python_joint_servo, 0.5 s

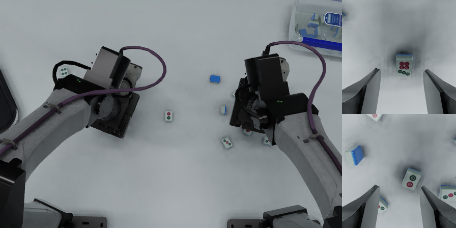R joints 12 74 41 -33 6 24, 248 -178 52, 41 -2 -91, -20 -98 -7, 42. L joints -23 87 47 -36 0 -1, 237 131 27, 23 -9 -97, -37 -93 0, 45. Camera -10 -15 860, 32 1 -95, 2 -100 -1
right.servo_j([0.217, 1.299, 0.720, -0.583, 0.102, 0.417])
right.gripper.move(0.042)
left.servo_j([-0.396, 1.512, 0.820, -0.631, -0.003, -0.015])
left.gripper.move(0.045)

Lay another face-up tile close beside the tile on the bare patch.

right.servo_j([0.183, 1.488, 0.803, -0.659, 0.172, 0.717])
left.servo_j([-0.410, 1.530, 0.795, -0.581, -0.006, -0.015])
